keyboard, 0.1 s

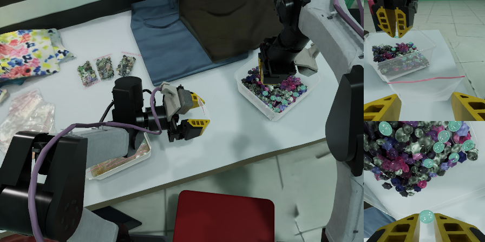R 129 629 413, -27 96 2, 8 4 -100, 13. L -28 623 316, 95 25 20, 21 -2 -98, 48. Camera 745, -11 90 43, 99 12 0

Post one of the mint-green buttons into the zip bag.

R> a9 r9 s6 j4 x3 L> x4
